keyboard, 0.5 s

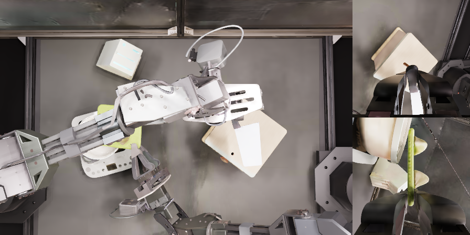R -107 689 -42, -54 4 84, -25 -96 -11, 8. L 113 599 36, 42 91 -3, 90 -41 14, 11. Camera 814, -1 100 4, 100 1 0

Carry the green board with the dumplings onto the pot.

R> a9 r9 s2 i5 l13 x8 L> x11
